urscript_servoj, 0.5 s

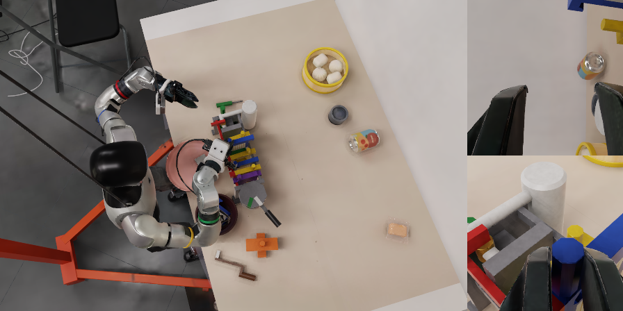R joints -69 -22 21 -21 95 67 -46, 313 75 227, 62 70 -35, 75 -66 0, 12. L joints 18 57 46 -12 -15 -49 -46, 232 217 245, 74 -67 -9, -18 -7 -98, 31. Camera 224 -340 1413, 7 29 -95, 97 -24 0
servoj([-1.1996, -0.3816, 0.3628, -0.3691, 1.6546, 1.1626, -0.8067]) # right
rq_move(219) # right
servoj([0.3228, 1.0027, 0.8094, -0.2159, -0.2597, -0.8479, -0.8090]) # left
rq_move(161) # left

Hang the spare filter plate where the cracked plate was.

servoj([-1.1318, -0.3533, 0.3562, -0.3964, 1.5495, 1.1825, -0.7425]) # right
rq_move(255) # right
rq_move(162) # left
